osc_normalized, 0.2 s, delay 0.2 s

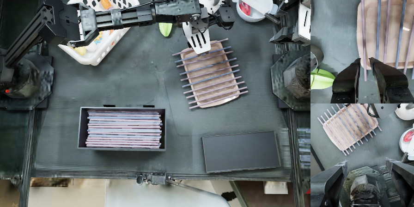R 54 -279 278, 10 34 -94, 96 -27 0, 62. L 116 -111 63, 6 -15 -99, -96 -30 -1, 13. Camera -250 -8 838, 21 3 -98, 1 -100 -3

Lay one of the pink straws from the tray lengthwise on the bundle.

[0.000, 0.000, 0.000, 0.000, 0.000, 0.000, -1.00, -0.003, 0.000, -0.002, 0.000, 0.000, 0.000, 0.63]
